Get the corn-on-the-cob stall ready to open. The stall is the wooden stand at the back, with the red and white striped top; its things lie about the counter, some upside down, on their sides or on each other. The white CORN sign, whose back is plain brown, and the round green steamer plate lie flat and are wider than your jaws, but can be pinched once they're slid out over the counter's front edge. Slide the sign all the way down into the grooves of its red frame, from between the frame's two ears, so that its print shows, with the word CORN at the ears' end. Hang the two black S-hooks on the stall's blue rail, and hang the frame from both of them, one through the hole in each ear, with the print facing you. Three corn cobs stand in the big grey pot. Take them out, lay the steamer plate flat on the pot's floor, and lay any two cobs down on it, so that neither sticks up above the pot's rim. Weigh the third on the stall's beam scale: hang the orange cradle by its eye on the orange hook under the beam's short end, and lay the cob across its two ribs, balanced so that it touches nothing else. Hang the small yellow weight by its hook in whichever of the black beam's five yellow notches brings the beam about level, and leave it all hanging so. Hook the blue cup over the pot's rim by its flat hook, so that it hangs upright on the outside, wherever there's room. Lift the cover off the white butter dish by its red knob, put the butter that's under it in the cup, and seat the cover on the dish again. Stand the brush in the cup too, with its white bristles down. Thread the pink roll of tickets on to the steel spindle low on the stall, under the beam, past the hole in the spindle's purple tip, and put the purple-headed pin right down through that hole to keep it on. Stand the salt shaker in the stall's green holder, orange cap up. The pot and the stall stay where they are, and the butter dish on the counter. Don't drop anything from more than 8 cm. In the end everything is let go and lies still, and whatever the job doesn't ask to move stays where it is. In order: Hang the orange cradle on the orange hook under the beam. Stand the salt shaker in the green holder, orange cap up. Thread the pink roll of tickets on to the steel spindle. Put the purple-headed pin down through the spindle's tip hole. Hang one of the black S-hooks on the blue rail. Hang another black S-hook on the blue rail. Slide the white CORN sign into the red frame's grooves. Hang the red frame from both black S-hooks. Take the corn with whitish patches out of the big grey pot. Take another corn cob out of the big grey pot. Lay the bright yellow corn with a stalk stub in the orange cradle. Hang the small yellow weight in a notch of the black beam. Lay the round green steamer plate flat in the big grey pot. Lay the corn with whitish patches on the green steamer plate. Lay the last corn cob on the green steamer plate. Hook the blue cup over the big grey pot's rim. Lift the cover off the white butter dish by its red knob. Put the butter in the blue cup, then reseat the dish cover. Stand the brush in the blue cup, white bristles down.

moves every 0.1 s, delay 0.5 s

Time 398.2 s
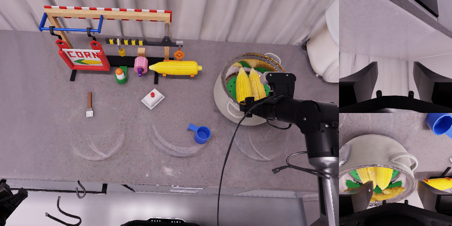C565 R566648322483583552401487490078 L390651264449556565421498439052

R471555472498475498500
R468553486498477498500
R466547505498482499500
R465545517497486500500
